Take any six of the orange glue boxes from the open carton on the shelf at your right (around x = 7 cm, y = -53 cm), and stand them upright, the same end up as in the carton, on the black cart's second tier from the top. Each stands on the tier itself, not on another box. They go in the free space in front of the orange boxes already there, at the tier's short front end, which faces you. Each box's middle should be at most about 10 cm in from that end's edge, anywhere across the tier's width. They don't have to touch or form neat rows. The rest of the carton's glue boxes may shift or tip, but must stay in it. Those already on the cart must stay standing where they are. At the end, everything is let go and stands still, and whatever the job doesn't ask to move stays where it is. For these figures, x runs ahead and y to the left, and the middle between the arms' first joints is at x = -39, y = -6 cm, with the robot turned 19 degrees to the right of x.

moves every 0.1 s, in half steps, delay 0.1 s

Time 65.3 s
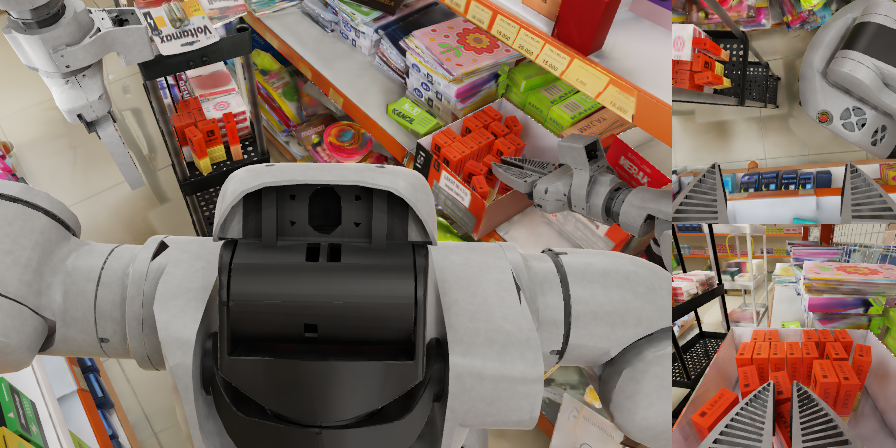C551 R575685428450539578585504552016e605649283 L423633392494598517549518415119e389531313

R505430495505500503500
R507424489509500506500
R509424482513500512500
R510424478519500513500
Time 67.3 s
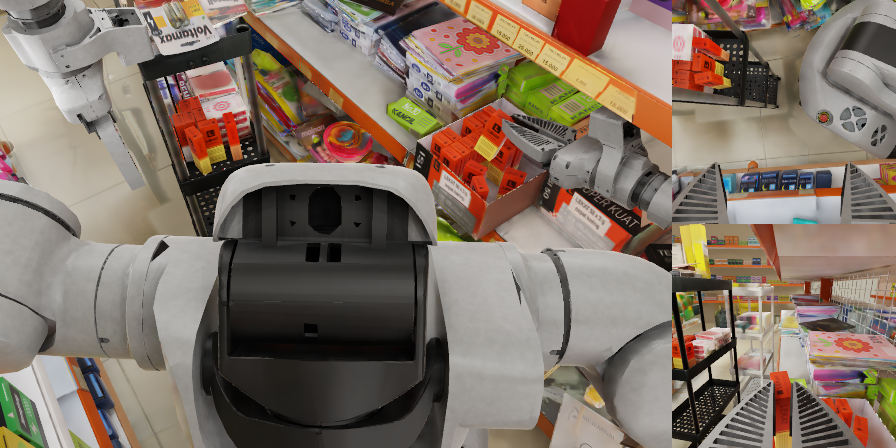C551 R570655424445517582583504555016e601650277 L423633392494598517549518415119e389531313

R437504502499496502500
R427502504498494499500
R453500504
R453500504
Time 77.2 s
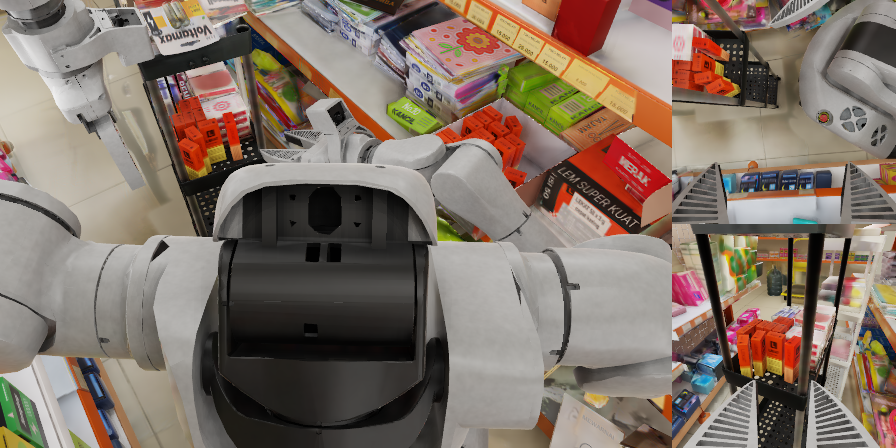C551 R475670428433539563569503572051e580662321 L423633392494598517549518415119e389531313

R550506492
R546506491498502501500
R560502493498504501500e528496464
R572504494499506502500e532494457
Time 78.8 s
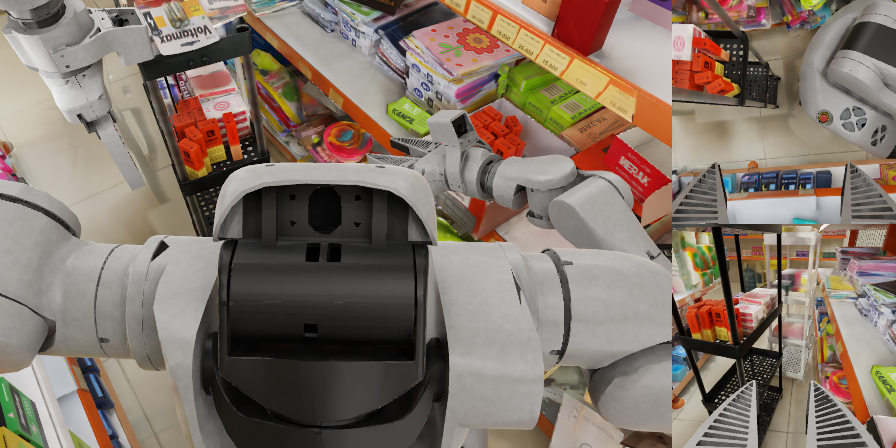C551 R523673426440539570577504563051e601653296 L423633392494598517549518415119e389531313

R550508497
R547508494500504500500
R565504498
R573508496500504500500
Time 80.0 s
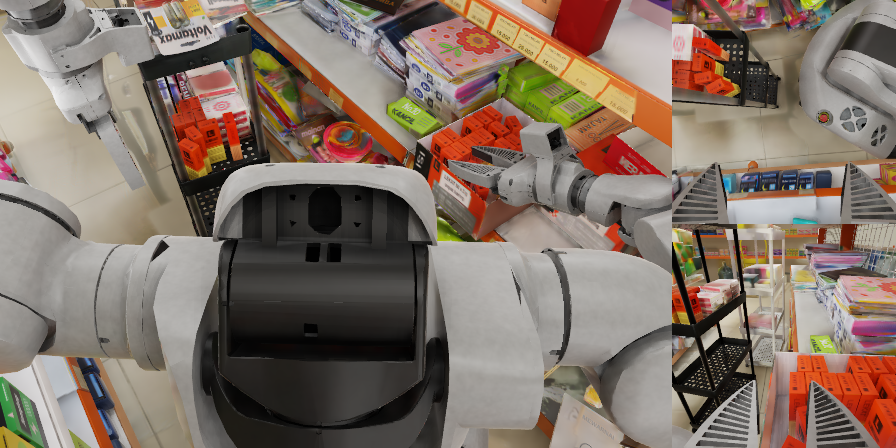C551 R559678425447539575583504556051e606647283 L423633392494598517549518415119e389531313

R523498500
R523498500
R520498501
R516498502
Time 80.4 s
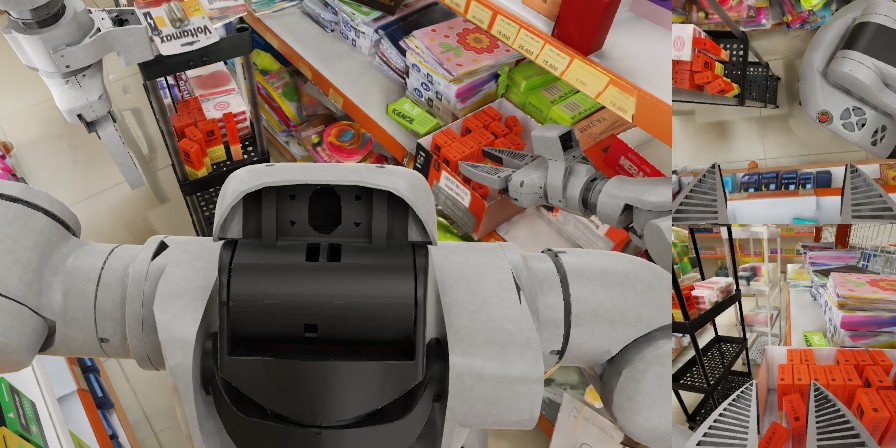C551 R562679425448539576583505555051e606647282 L423633392494598517549518415119e389531313

R516496502502502501500e495506497
R516496502e493506496
R514496502
R514494502
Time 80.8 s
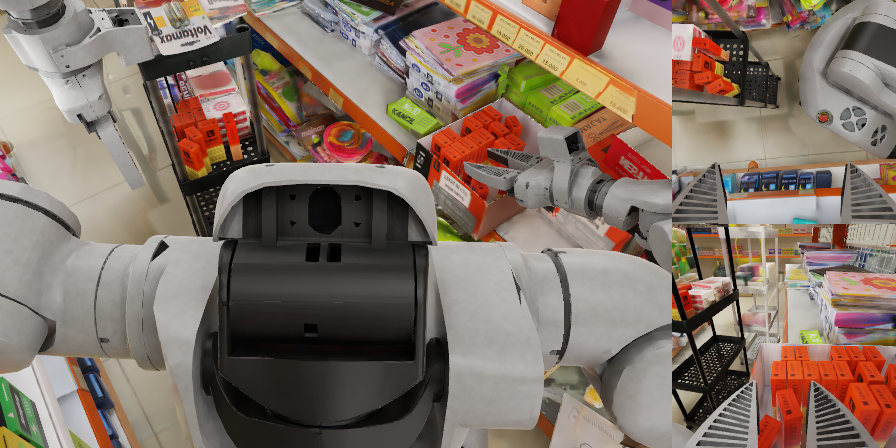C551 R565679425448539576584505555051e606647282 L423633392494598517549518415119e389531313

R512494501
R508496502
R504494501
R502494501
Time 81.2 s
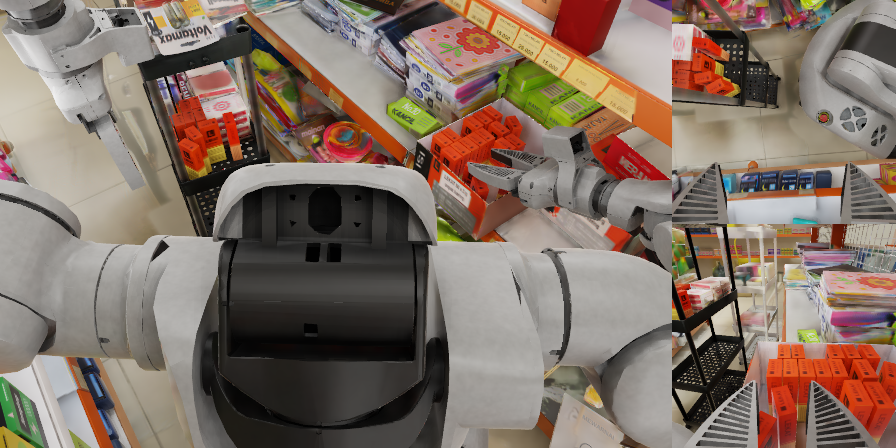C551 R566679425448539576584505555051e606647282 L423633392494598517549518415119e389531313

R501494502
R501492502
R501494502
R499496502
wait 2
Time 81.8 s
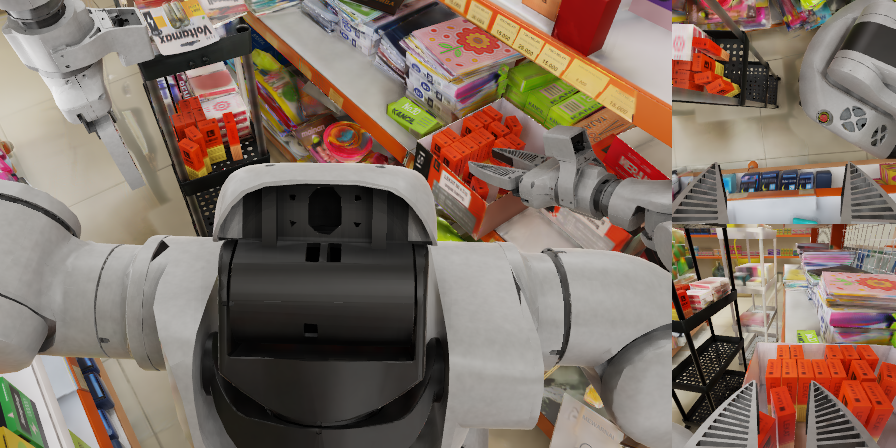C551 R566679425448539576584504555051e606647282 L423633392494598517549518415119e389531313

R497502505500502500485
R493506511500502500485
R490514514500500500494
R492518516
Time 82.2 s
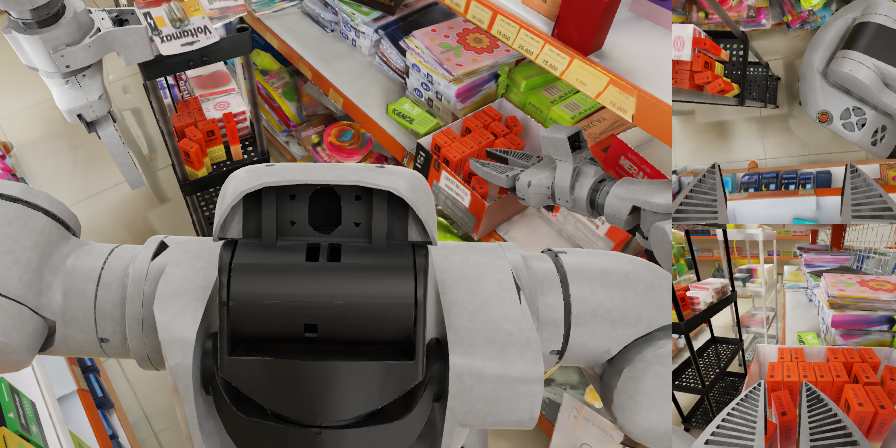C551 R564680426448539576584505555035e605648282 L423633392494598517549518415119e389531313

R496518515
R499518512
R499518510
R500518508
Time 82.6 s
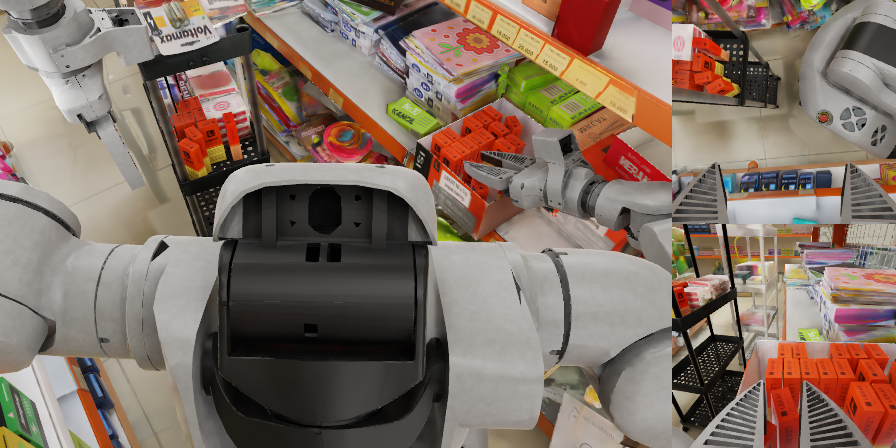C551 R563683428448539576583504555036e605649284 L423633392494598517549518415119e389531313

R500514506
R501510504
R501506502500502500476
R501504502500502500476
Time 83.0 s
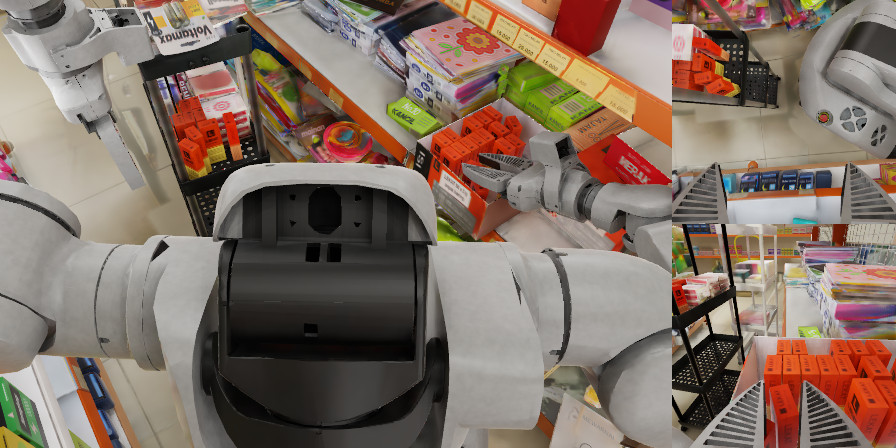C551 R563685429448538577584504555022e604649285 L423633392494598517549518415119e389531313

R499504502498502499490
R500506500
R498506499
hold
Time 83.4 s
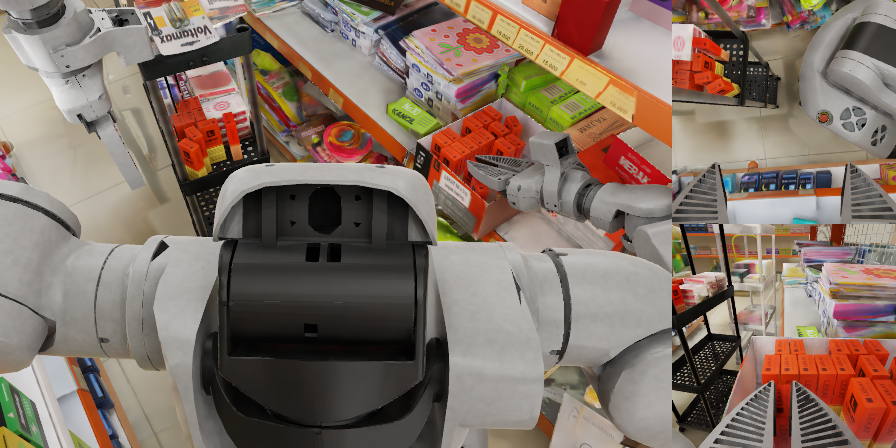C551 R563685429449539577584504554015e604649285 L423633392494598517549518415119e389531313

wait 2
R501486498
R501470498
R502446499504500501500
R503438495505500503500
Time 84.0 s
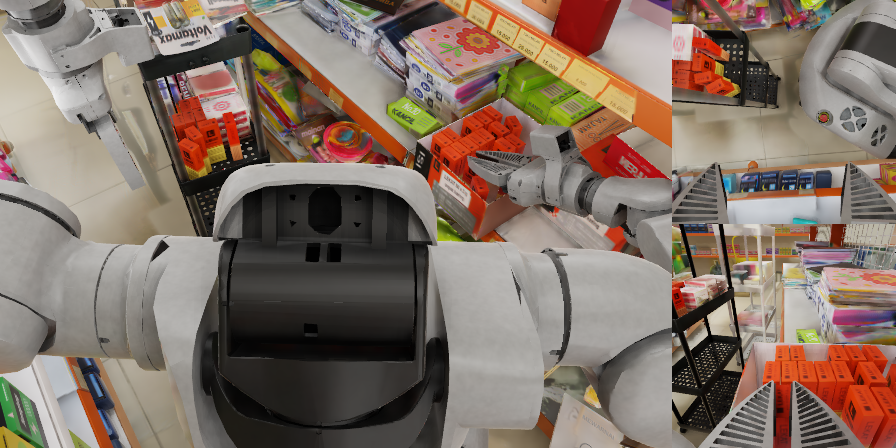C551 R563679430449538577584503554015e605649284 L423633392494598517549518415119e389531313

R505436489508500508500
R505438483514498510500
R505436481515498512500
R507436481515500512500
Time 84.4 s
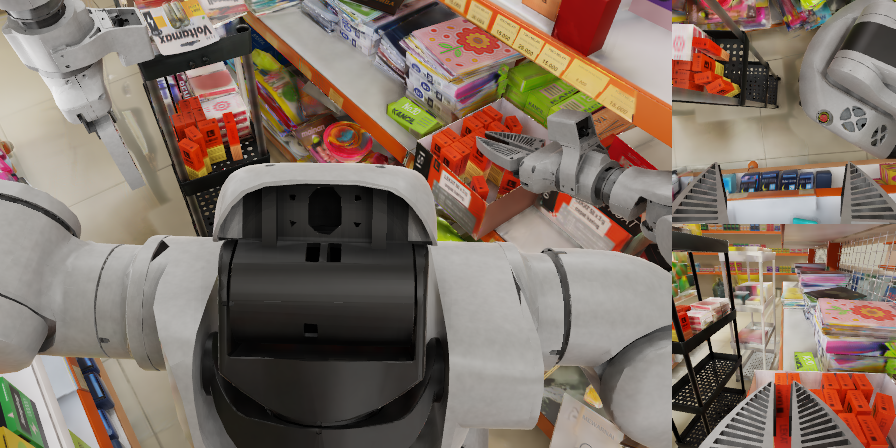C551 R565666428447528580584504554015e604649281 L423633392494598517549518415119e389531313

R506438483515500512500
R505442483515500512500
R503464488509500506500
R502488494
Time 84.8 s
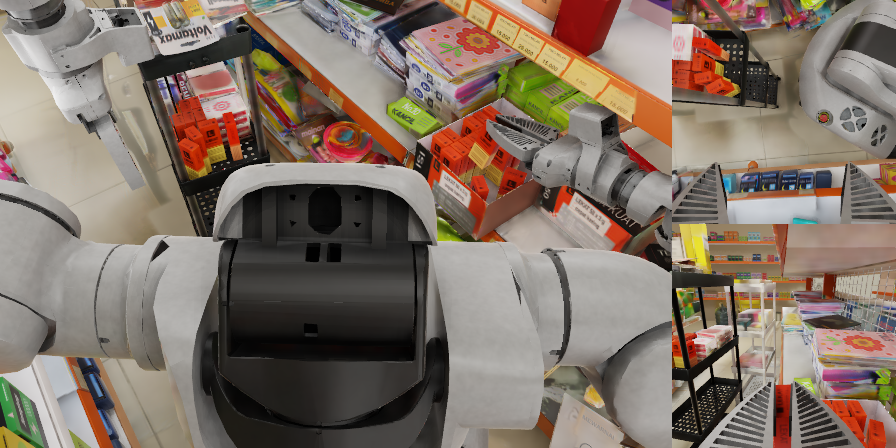C551 R566656425446518582584504554015e601650277 L423633392494598517549518415119e389531313

R501496496
R501496496
R501496498
R501496498
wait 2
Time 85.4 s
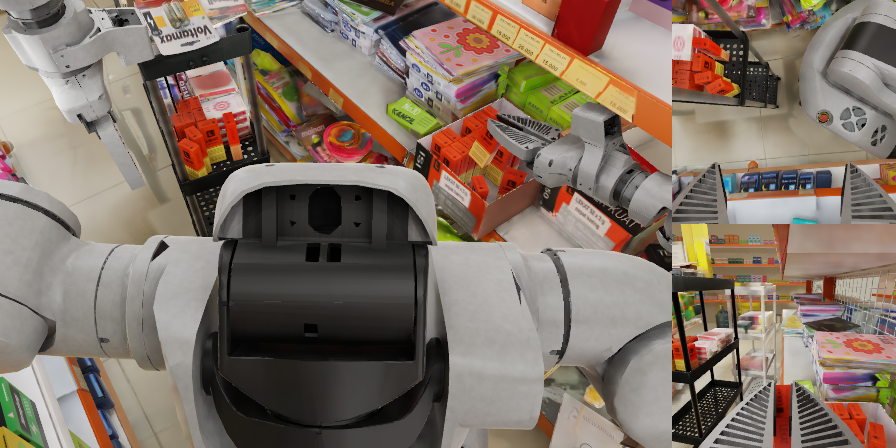C551 R566656425445517582584504555015e601650277 L423633392494598517549518415119e389531313

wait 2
R469496500
R439496503500504500500
R454504501
R454502501
R441504505498504499500
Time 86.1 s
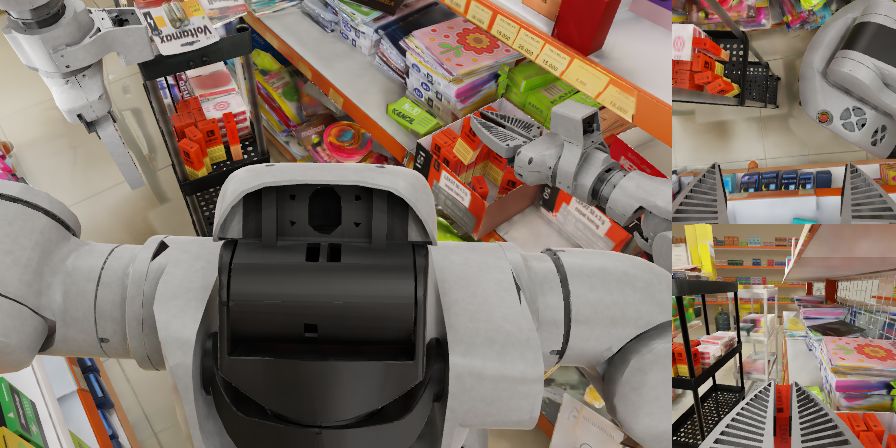C551 R557655425447517583584504553015e599651276 L423633392494598517549518415119e389531313

R426500506500504500500
R455496505
R457496505501504498500
R440502507499506498500
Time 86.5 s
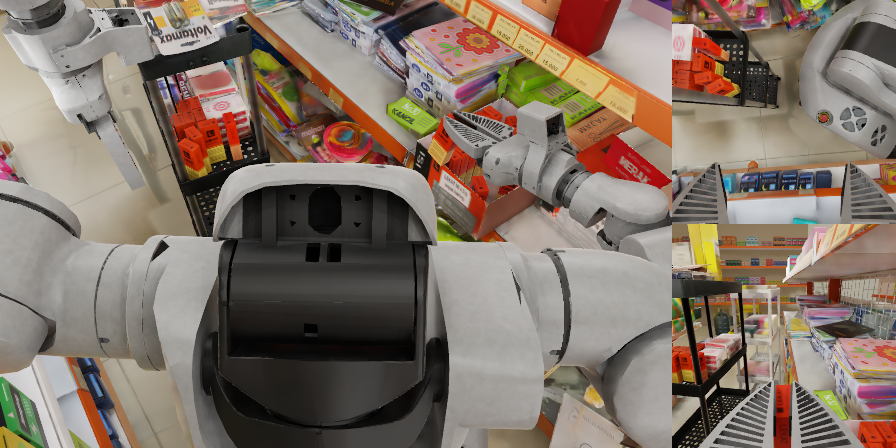C551 R545655426449517584586505551015e597653276 L423633392494598517549518415119e389531313

R428498506
R457496505501504498500
R459498508499504496500
R440506507497506495500
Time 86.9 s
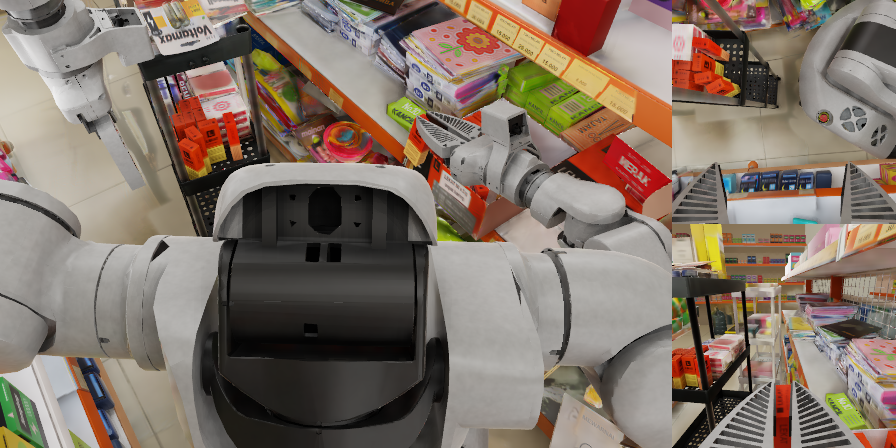C551 R533655426451519585587505549015e594656279 L423633392494598517549518415119e389531313

R430504509497506495500
R459498508
R460496510499504496500
R444506510497504495500
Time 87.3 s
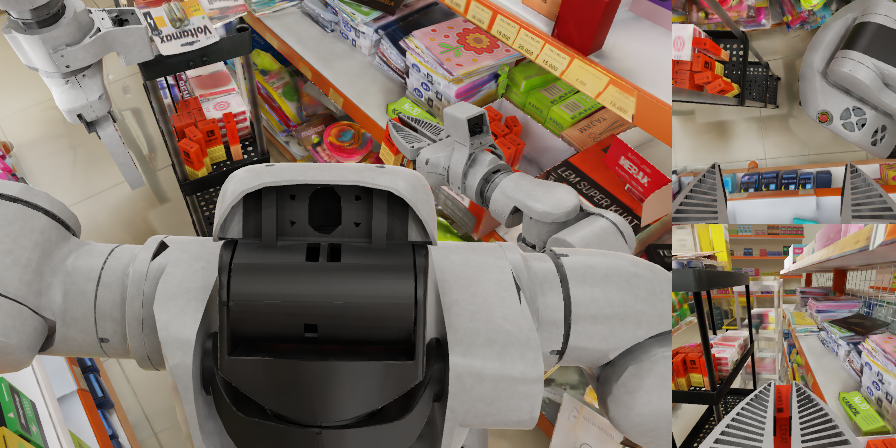C551 R521657427453523586588505547015e590659284 L423633392494598517549518415119e389531313

R433500510497504495500
R462494511e462522534
R460492512501504498500e454522533
R440502509497506497500
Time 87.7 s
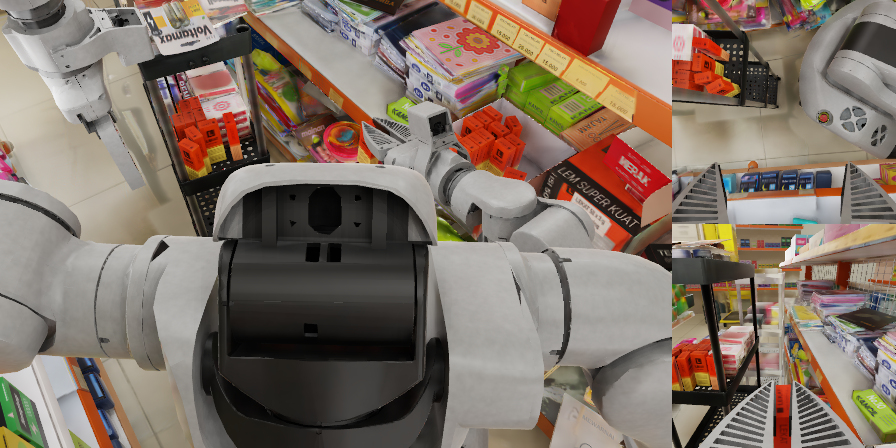C551 R510659427455526586589505545015e583663291 L423633392494598517549518415119e389531313

R431500511497506497500
R460490512
R462494513501504498500
R446504511497506495500
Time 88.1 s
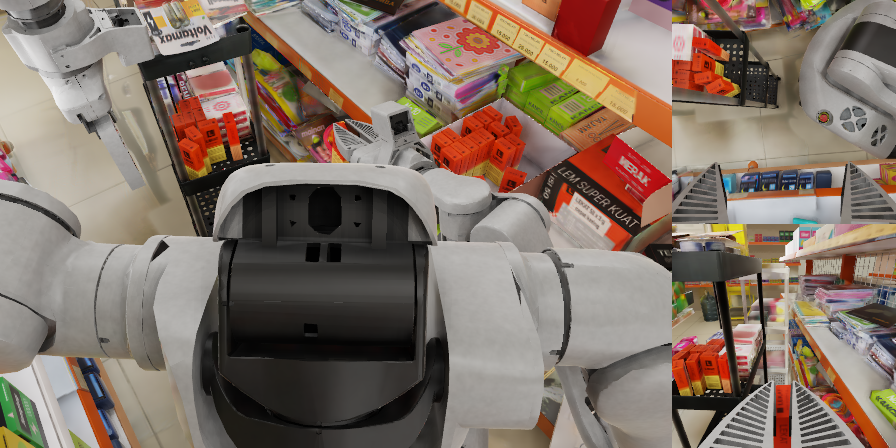C551 R498660428458528586590505543015e573667297 L423633392494598517549518415119e389531313

R432502509497506497500
R460494512
R460496512499504498500
R444504510497506495500
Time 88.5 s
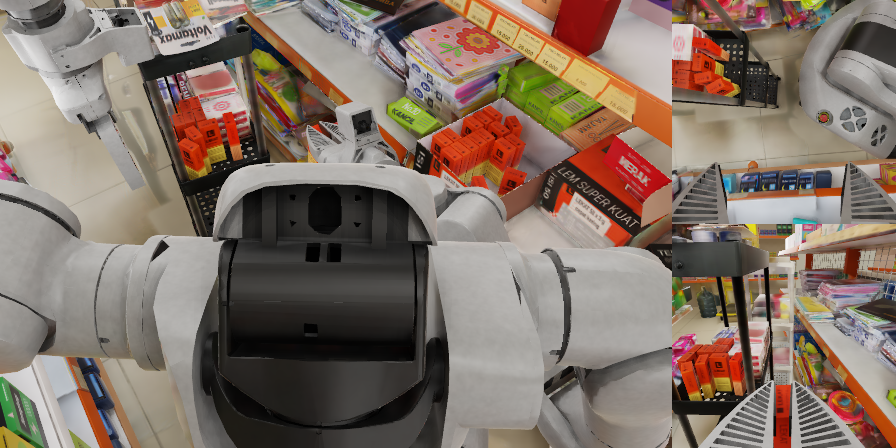C551 R487661429460532586591505540015e562669302 L423633392494598517549518415119e389531313

R430500509499506498500
R458496510
R458496510499504498500e464496526
R444500510499506496500e449492528
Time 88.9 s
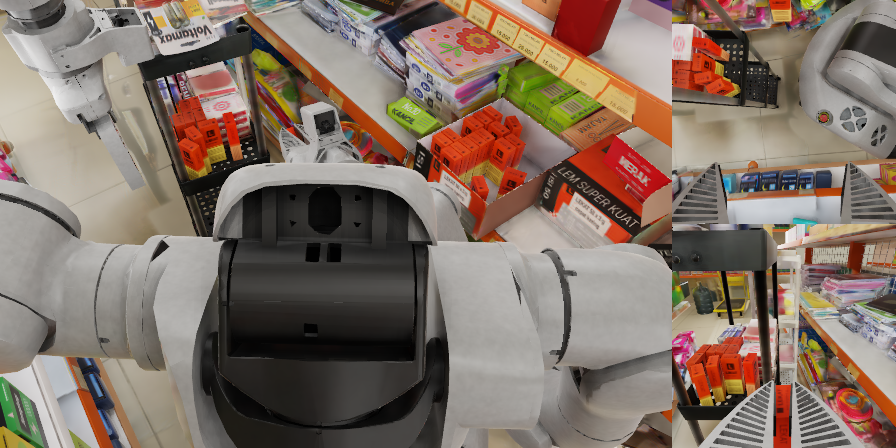C551 R476662430464534587593505537015e551668305 L423633392494598517549518415119e389531313

R424498507499504498500
R456496509
R456494509500504500500
R442498510499506498500
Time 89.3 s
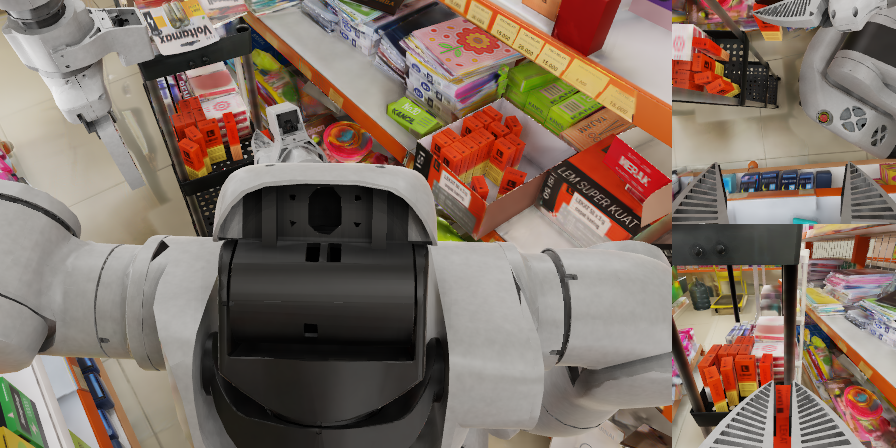C551 R464664430466536587594505535014e542667309 L423633392494598517549518415119e389531313

R428496508
R454490509
R457494514501504498500e446480502
R444498518499506498500e431472505
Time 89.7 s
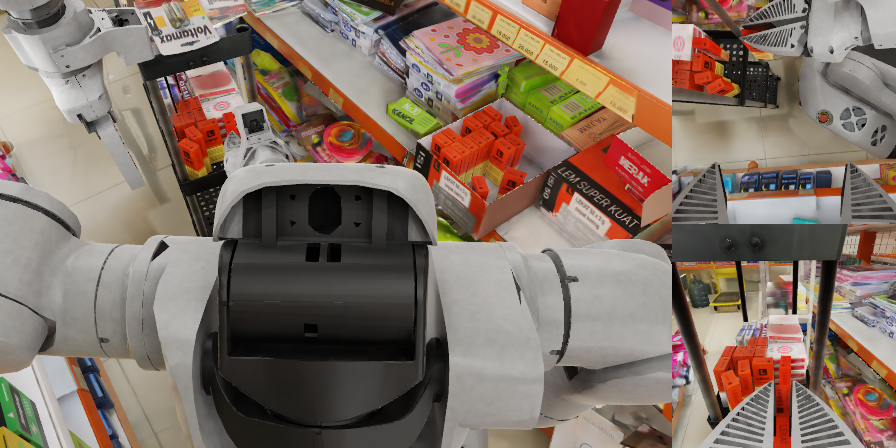C551 R453664432469537587595504532014e532664310 L423633392494598517549518415119e389531313

R427500512496502499500
R448496534
R464492553
R476492560
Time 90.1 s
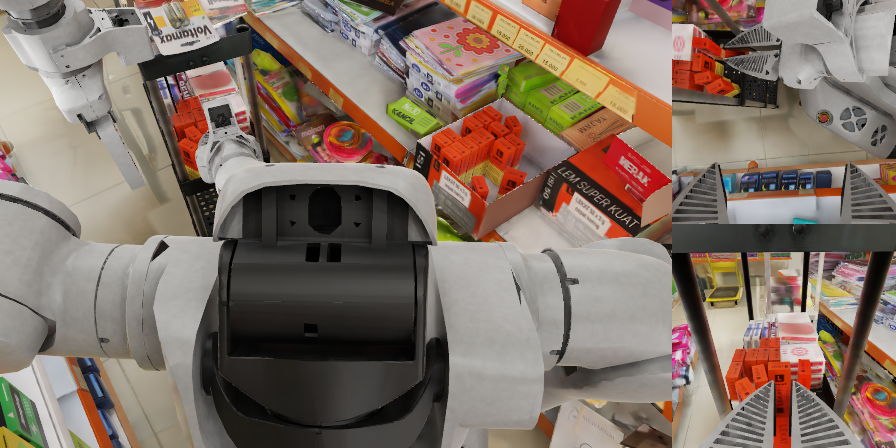C551 R441667437469540586595505532014e523659314 L423633392494598517549518415119e389531313

R484492562
R484494560
R484494560
R491506541
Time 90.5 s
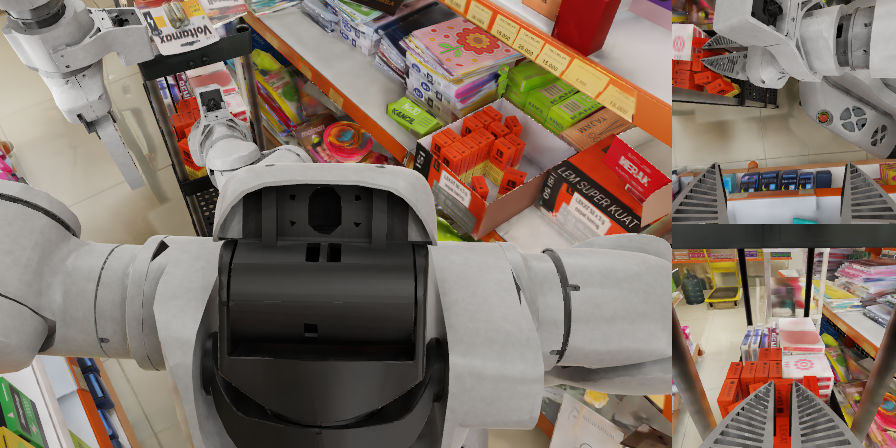C551 R437668447469540586595505532014e521656321 L423633392494598517549518415119e389531313

R498516524
R501526511
R502526507
R501514502e518506511
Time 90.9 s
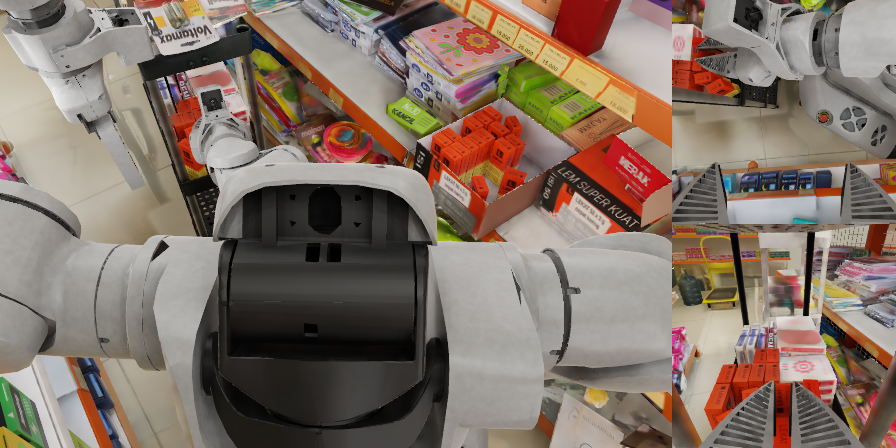C551 R437673451469539587595505531014e521655323 L423633392494598517549518415119e389531313

R500516500e518506511
R503514505
R501514502
R498506499
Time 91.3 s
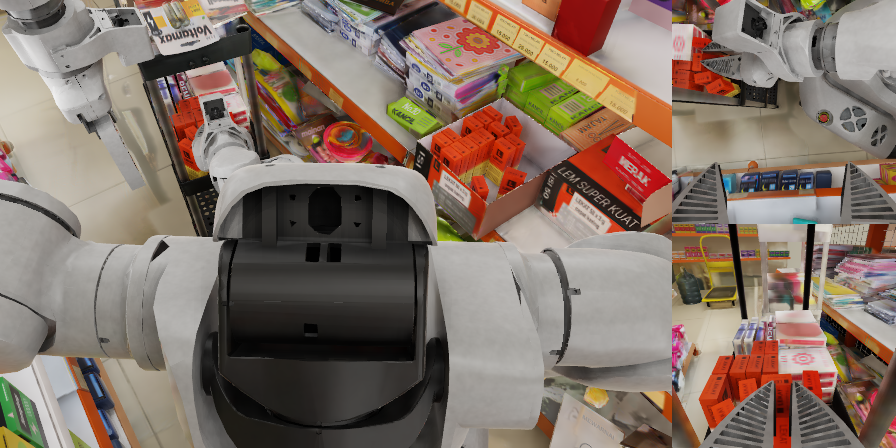C551 R437676451470539587595504531014e524656324 L423633392494598517549518415119e389531313

R498506499
R496510499
R496512499
R497510497e511502507
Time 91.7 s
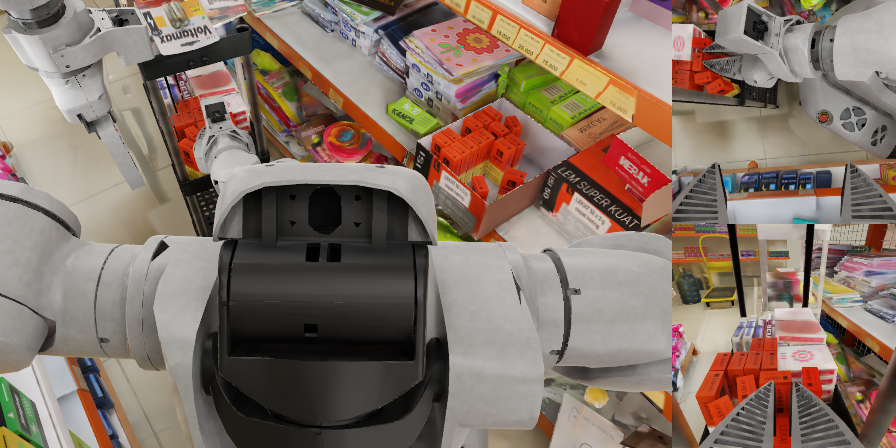C551 R437678451470539587595505531014e524657324 L423633392494598517549518415119e389531313

R499510498e512504509
R503506505
R503504503
R502504501
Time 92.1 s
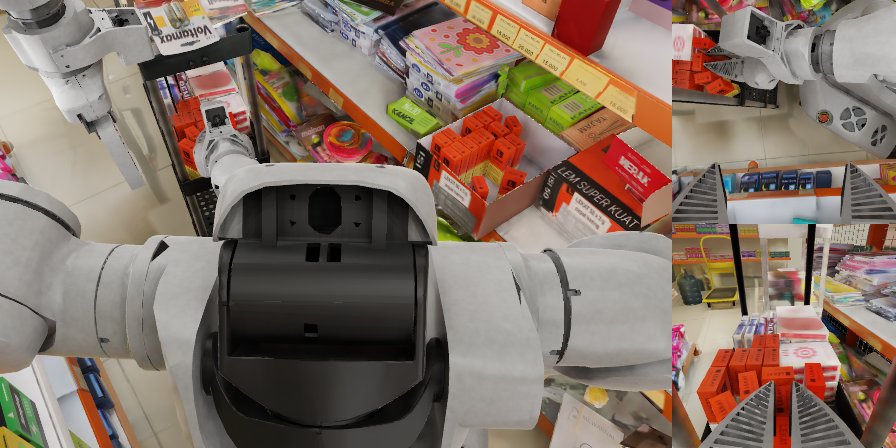C551 R437679451469539587595505531014e526657325 L423633392494598517549518415119e389531313

R502504499
R501504498
R501504498
R501504498
R501504498
R501504498
R501504498
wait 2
R500504500501502498511
R500504500501502498511
R500500500500500500507
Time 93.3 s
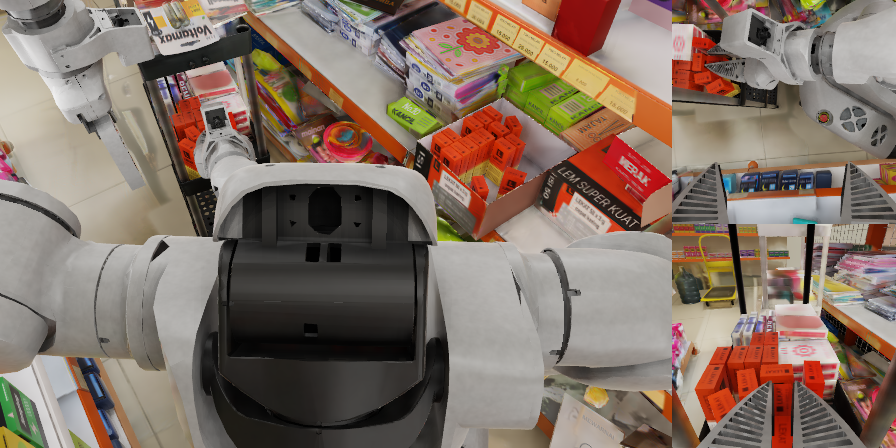C551 R437681450470539587595504531023e526657325 L423633392494598517549518415119e389531313

R499494502
R499496502
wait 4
R501484496
R504472491
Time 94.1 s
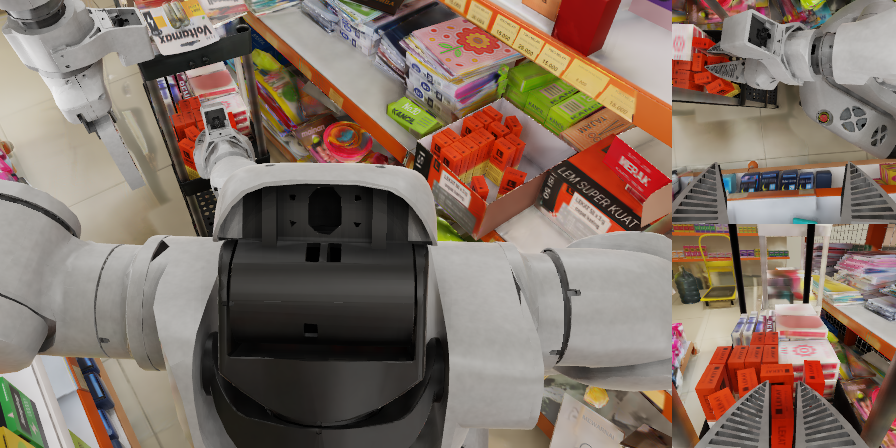C551 R437679450470539587595504531025e526657324 L423633392494598517549518415119e389531313

R514464469
R522466448
R525474434
R526480430
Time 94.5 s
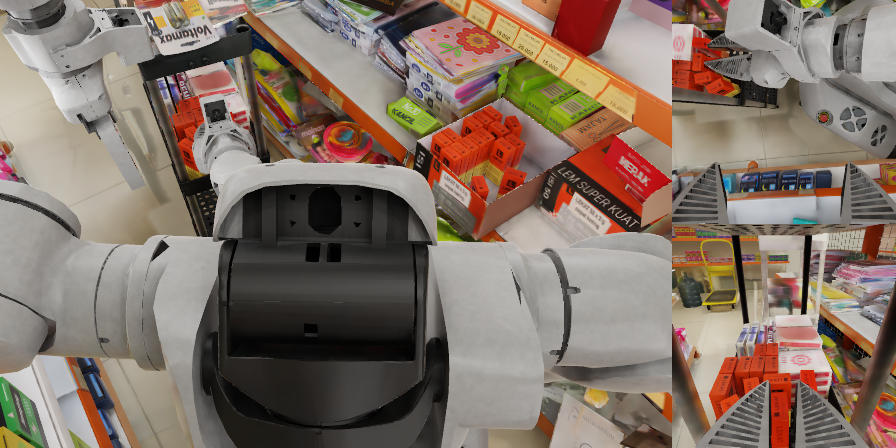C551 R440670443470538588595504531025e527659320 L423633392494598517549518415119e389531313

R523486434
R542496457499502498517e503514447
R562504475499502498517e511514451
R572508486498504499510
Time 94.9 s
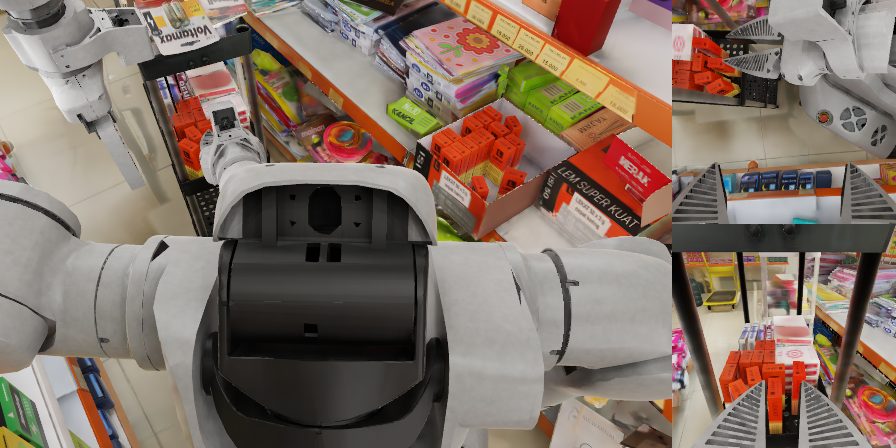C551 R448666435470538588595504530040e529662313 L423633392494598517549518415119e389531313

R574510494
R575514505498504499500
R575516507
R545514501
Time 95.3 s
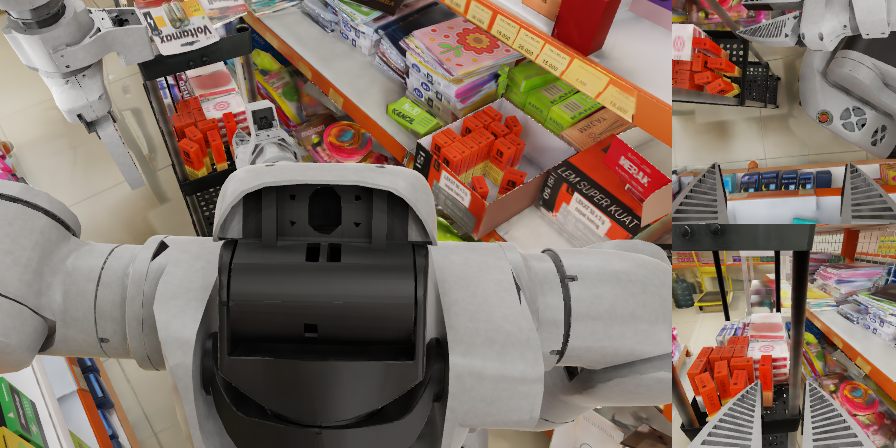C551 R463667436472538588596505528041e535665309 L423633392494598517549518415119e389531313

R547514502499502498500e514506485
R561514505e521508485
R578514510499504498500
R549512502
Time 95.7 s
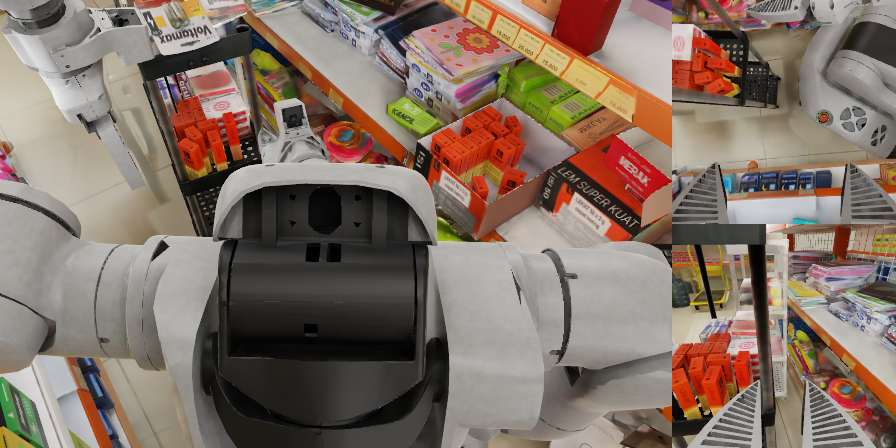C551 R474668438474538589596504526041e540666308 L423633392494598517549518415119e389531313

R545512501498502499500
R559514505
R575514507498504499500
R545512501
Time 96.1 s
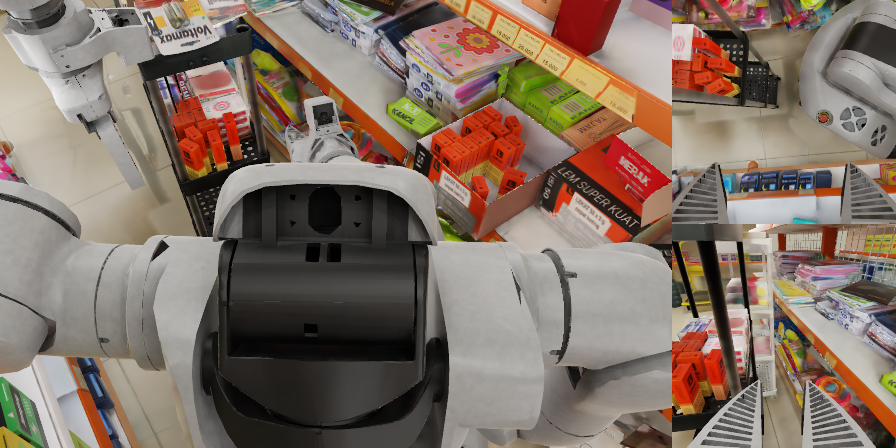C551 R486669440476538589597504524041e545668307 L423633392494598517549518415119e389531313

R543512501e536504497
R559512505498502499500e548506498
R576510510
R548508504
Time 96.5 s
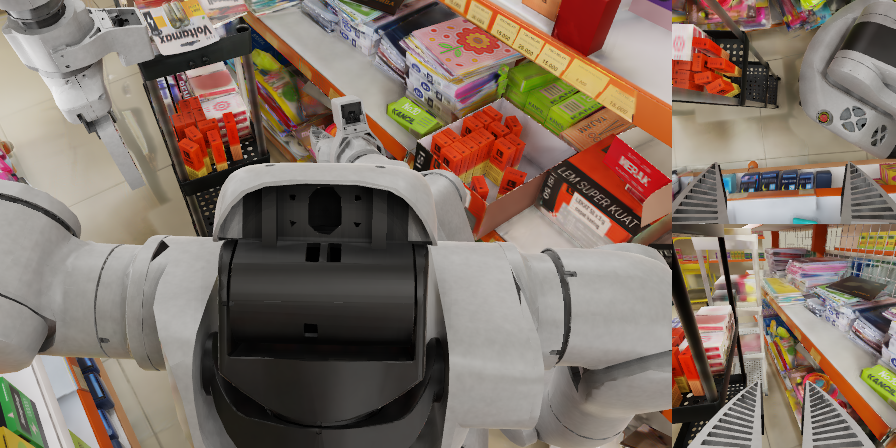C551 R497670442477539589597504523041e552668307 L423633392494598517549518415119e389531313

R545510503500502500500
R558508507
R572510508500504500500
R545508503
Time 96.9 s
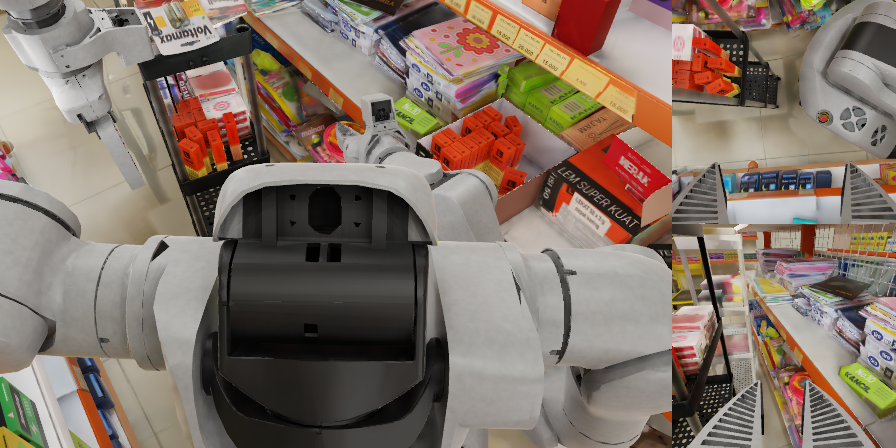C551 R509671444479538590598504521041e559669307 L423633392494598517549518415119e389531313

R543510503
R558508507500502500500
R572510508
R543508501
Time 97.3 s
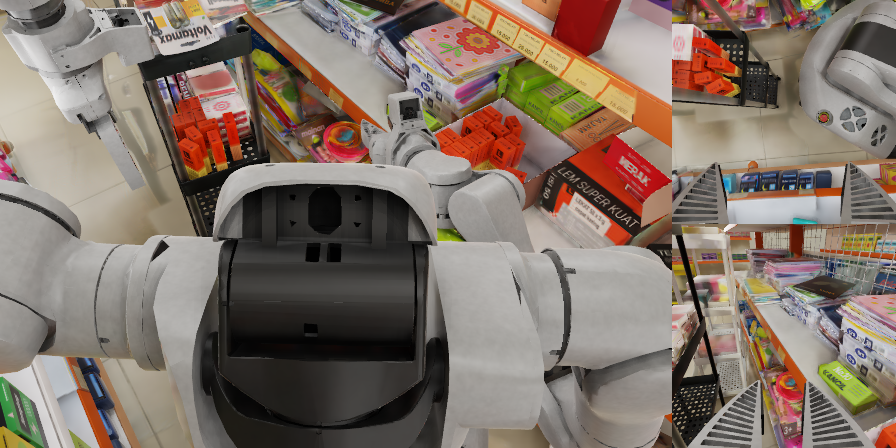C551 R520672446480538590598504520041e565668306 L423633392494598517549518415119e389531313

R545508503498502499500
R558508507498504501500
R572512508e547492494
R543512503e541492492
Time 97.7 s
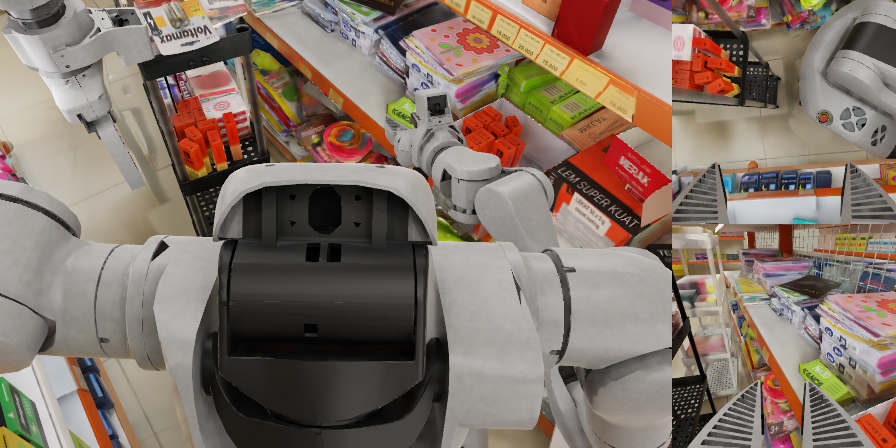C551 R531672448482538591598505518041e570667305 L423633392494598517549518415119e389531313

R547510504499502498500
R562510508500504500500
R574512509
R543514501
